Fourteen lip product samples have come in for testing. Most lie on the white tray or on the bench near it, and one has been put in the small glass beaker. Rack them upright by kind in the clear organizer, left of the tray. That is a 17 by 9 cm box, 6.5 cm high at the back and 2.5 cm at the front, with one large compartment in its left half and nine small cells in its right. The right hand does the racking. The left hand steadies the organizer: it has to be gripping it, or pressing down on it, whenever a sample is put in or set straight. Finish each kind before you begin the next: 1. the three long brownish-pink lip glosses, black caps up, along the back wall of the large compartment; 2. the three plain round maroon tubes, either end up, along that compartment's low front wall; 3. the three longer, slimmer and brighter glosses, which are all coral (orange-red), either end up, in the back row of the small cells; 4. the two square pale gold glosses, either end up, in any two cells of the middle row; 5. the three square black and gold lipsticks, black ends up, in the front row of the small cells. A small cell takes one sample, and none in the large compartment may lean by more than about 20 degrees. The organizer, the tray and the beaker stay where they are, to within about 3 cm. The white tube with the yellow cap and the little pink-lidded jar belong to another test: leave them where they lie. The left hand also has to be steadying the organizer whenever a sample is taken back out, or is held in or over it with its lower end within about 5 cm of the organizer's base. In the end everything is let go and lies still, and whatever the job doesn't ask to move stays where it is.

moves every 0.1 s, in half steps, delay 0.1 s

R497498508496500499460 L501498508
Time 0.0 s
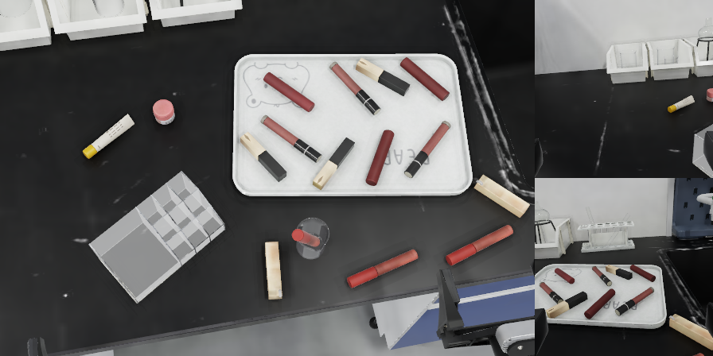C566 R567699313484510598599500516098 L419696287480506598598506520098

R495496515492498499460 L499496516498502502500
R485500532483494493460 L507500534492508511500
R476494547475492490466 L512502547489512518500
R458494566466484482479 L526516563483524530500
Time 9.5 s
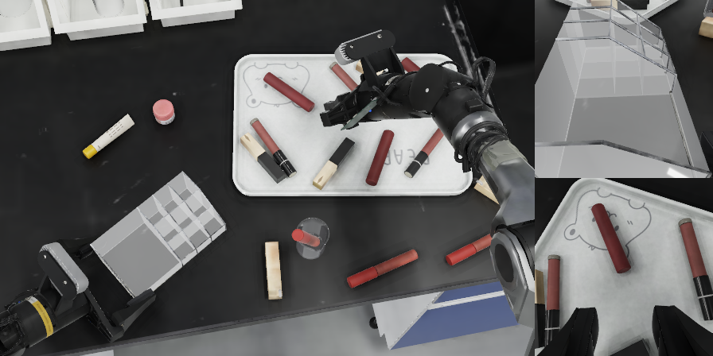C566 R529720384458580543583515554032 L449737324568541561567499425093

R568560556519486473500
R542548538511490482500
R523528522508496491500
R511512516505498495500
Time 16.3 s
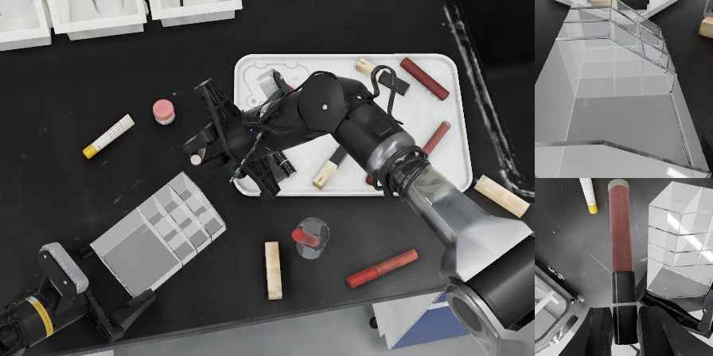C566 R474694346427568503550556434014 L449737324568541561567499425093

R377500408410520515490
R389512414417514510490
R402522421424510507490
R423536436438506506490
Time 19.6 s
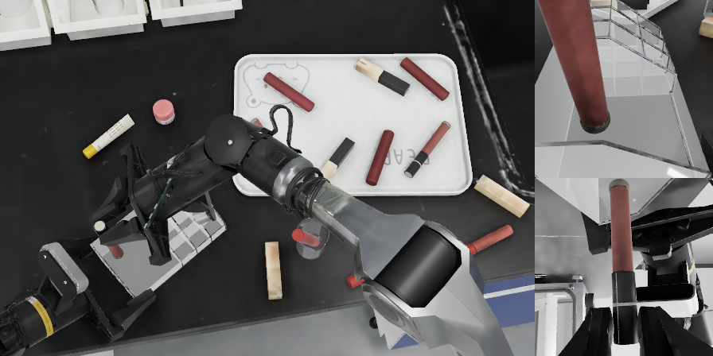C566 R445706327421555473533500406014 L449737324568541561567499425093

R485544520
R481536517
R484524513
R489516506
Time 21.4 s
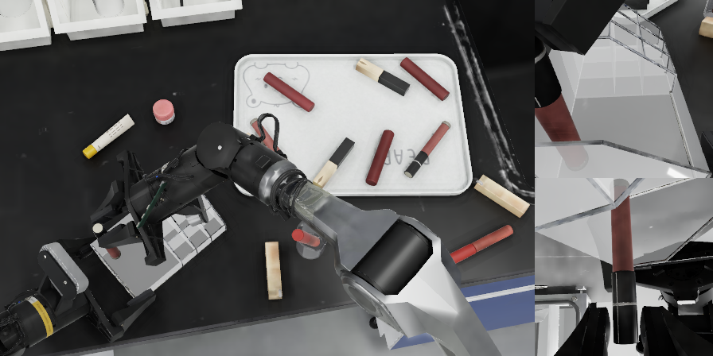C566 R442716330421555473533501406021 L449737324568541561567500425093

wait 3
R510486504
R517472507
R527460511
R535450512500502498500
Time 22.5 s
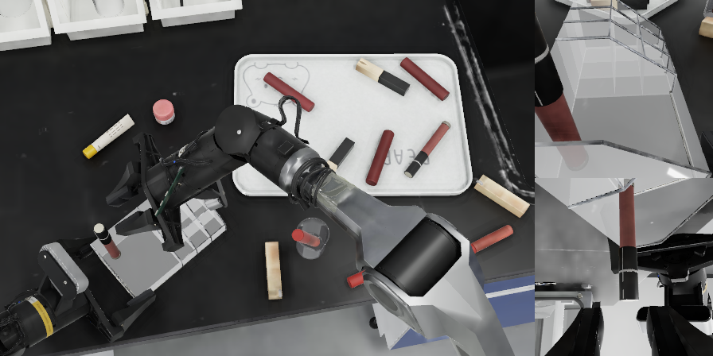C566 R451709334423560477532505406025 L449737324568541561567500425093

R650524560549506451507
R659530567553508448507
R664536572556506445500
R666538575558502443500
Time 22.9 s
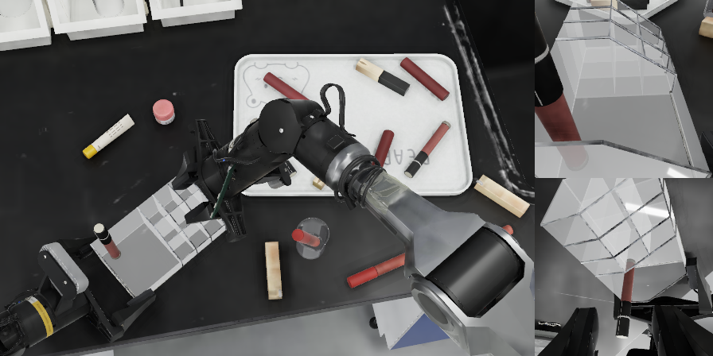C566 R474711340441580493536519408032 L449737324568541561567500425093

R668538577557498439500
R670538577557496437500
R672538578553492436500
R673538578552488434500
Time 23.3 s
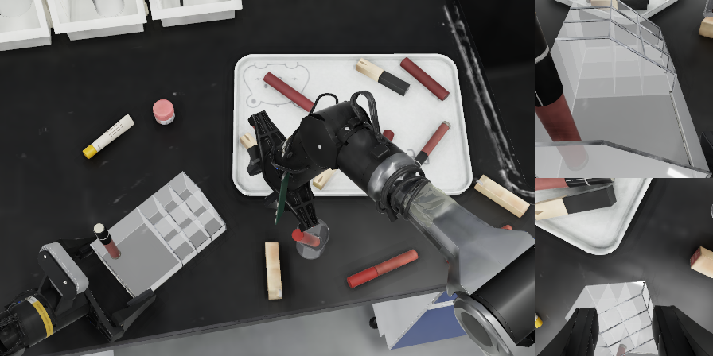C566 R500715347467593515546529416032 L449737324568541561567500425093

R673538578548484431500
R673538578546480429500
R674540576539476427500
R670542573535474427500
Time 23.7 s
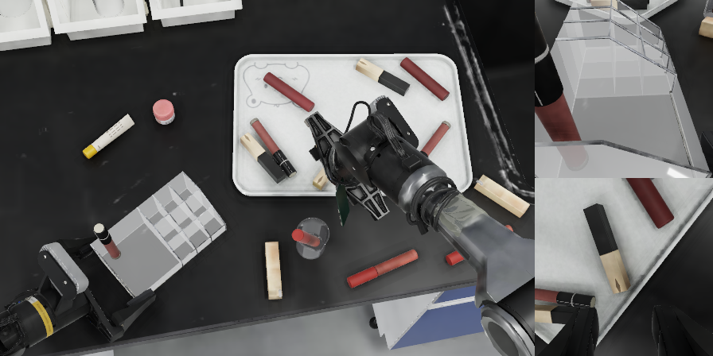C566 R527720355497595532561527426032 L449737324568541561567500425093

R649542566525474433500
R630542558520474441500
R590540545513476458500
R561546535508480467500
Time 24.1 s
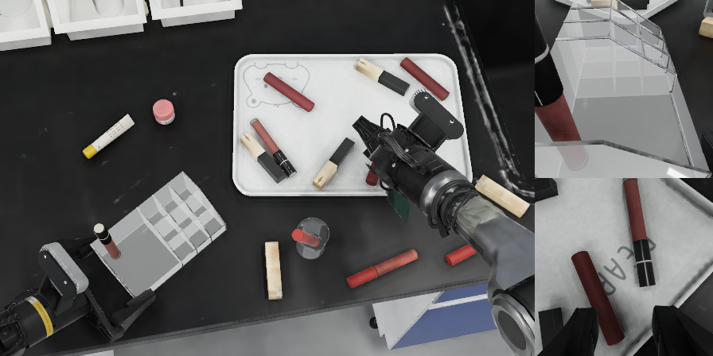C566 R549726362521588543573515434032 L449737324568541561567500425093

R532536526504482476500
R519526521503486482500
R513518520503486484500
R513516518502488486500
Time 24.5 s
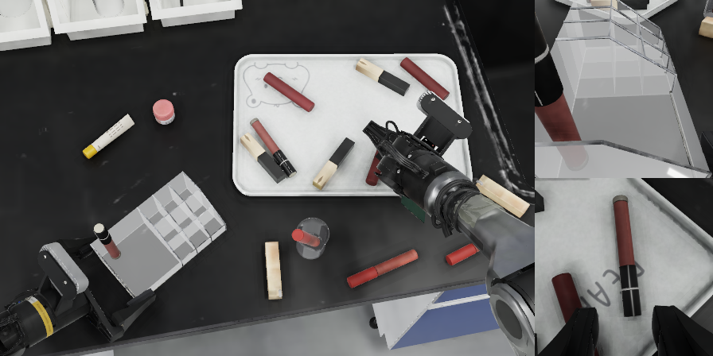C566 R554729363524586544576511436032 L449737324568541561567500425093

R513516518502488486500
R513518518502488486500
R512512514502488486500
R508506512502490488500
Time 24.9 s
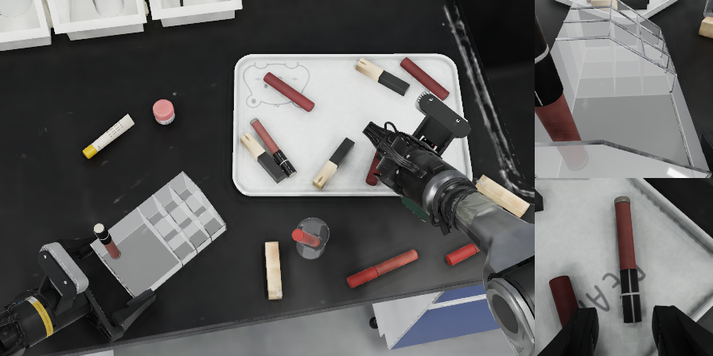C566 R554731364525586545578510438032 L449737324568541561567500425093

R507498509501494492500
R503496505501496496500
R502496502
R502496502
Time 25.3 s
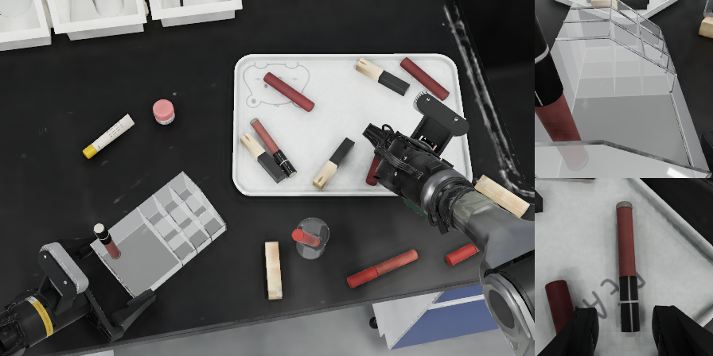C566 R555731365527585546580507440032 L449737324568541561567500425093

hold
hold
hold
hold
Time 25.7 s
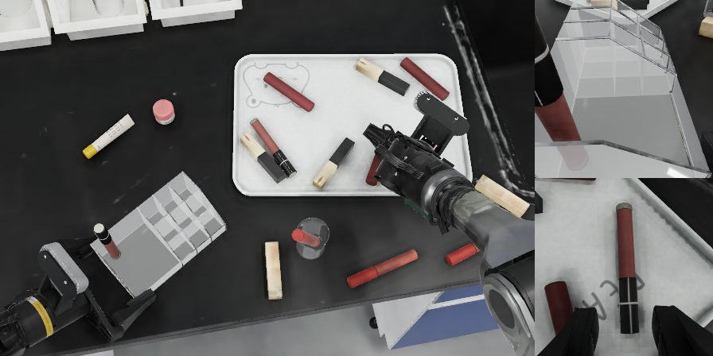C566 R555731365527585546580507441032 L449737324568541561567500425093

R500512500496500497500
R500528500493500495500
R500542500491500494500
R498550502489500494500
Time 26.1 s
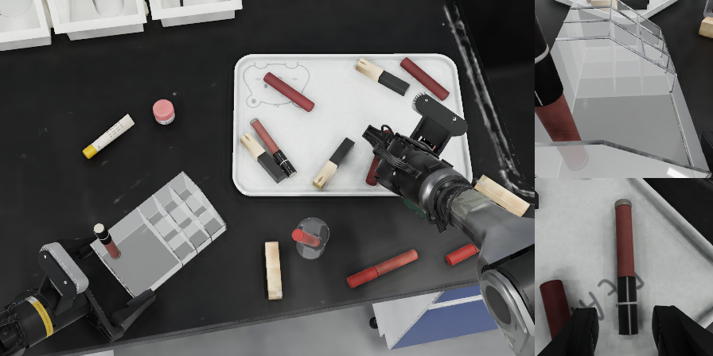C566 R556734365528585544580505441032 L449737324568541561567500425093

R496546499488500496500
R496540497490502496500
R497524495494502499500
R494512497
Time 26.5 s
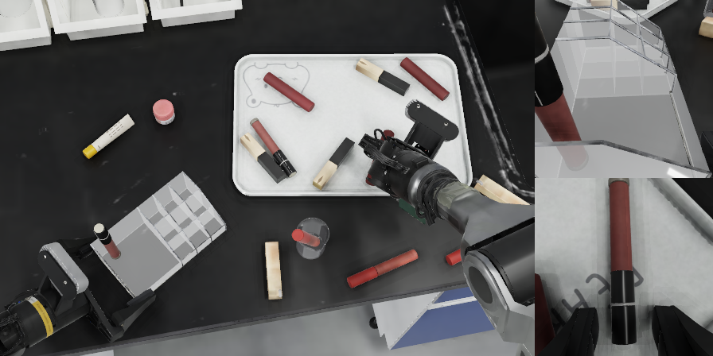C566 R556740365530587540581499441032 L449737324568541561567500425093

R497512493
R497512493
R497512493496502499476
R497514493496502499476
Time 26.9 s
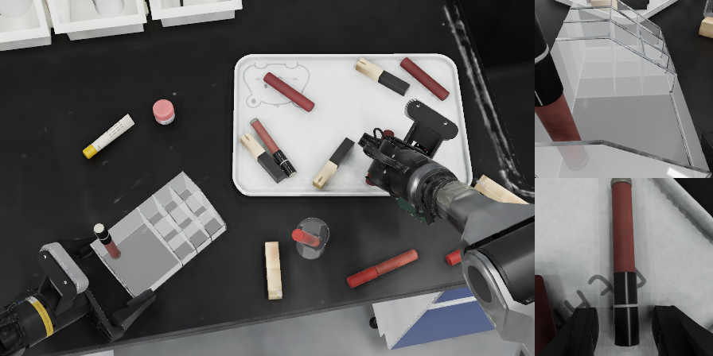C566 R555740366530587540581500441026 L449737324568541561567500425093

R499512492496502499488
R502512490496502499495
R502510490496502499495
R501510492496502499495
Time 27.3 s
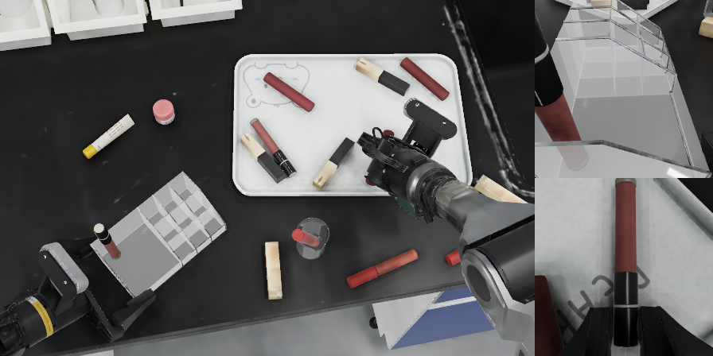C566 R555740366529587540581500441014 L449737324568541561567500425093

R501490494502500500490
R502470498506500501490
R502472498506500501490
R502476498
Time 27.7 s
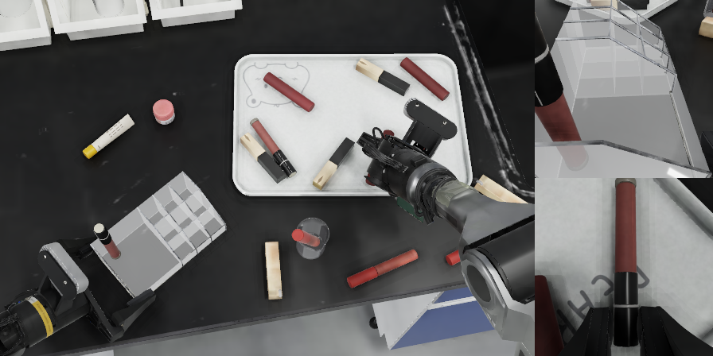C566 R555740366529587540581500441014 L449737324568541561567500425093

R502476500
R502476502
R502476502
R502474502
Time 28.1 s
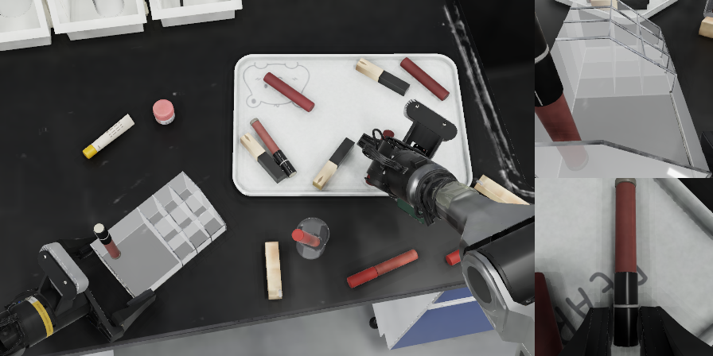C566 R555740365530587540581500441014 L449737324568541561567500425093

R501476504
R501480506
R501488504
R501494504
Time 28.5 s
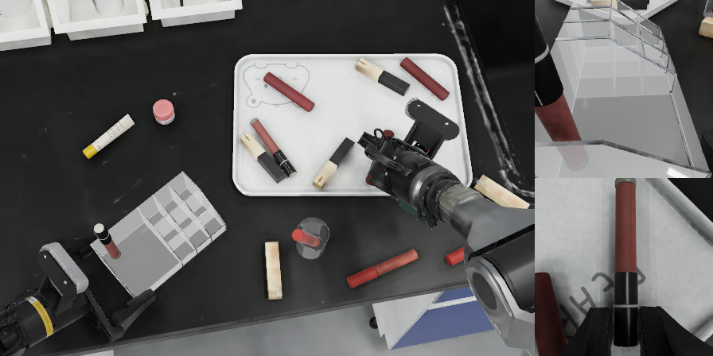C566 R555738365529586542581501441014 L449737324568541561567500425093

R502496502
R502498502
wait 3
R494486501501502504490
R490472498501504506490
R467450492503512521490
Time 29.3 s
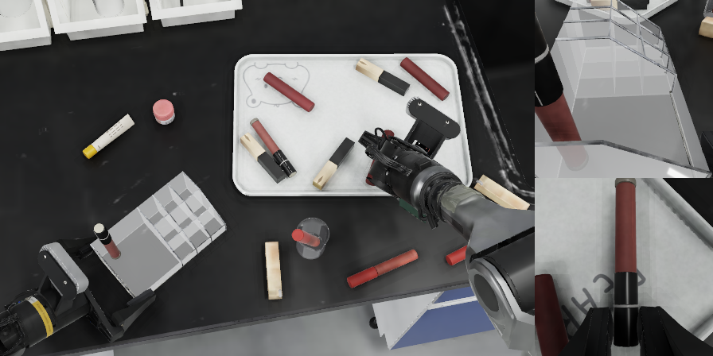C566 R555737365529586542581502441014 L449737324568541561567500425093

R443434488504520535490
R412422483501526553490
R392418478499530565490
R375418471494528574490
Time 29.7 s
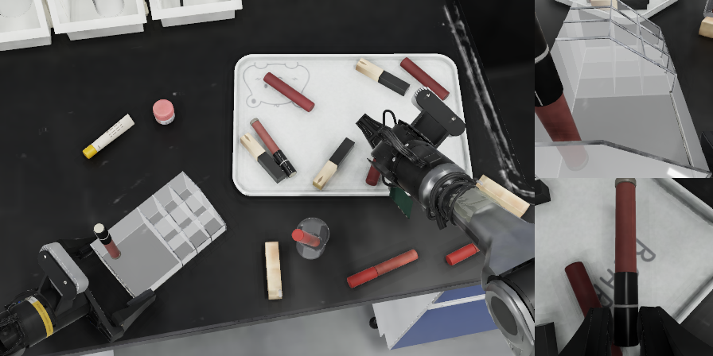C566 R548726363518590540570517430014 L449737324568541561567500425093

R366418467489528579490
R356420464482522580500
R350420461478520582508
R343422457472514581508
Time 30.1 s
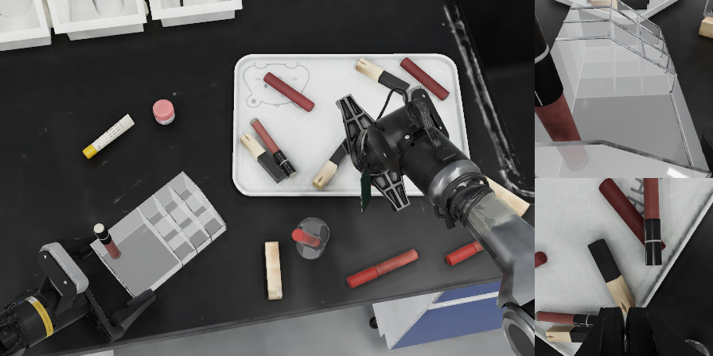C566 R529714356488594532546533418001 L449737324568541561567500425093

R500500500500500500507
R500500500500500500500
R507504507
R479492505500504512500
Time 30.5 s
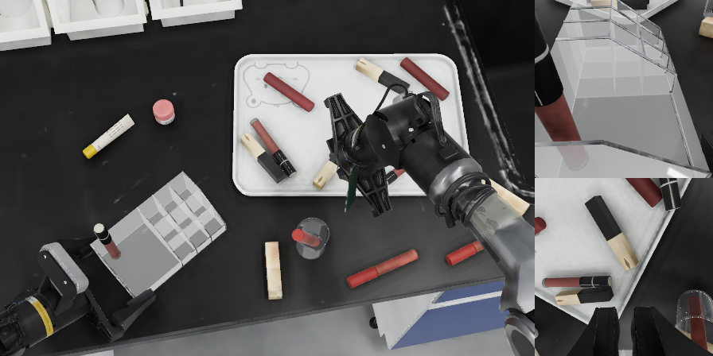C566 R524710353481595526541532415006 L449737324568541561567500425093

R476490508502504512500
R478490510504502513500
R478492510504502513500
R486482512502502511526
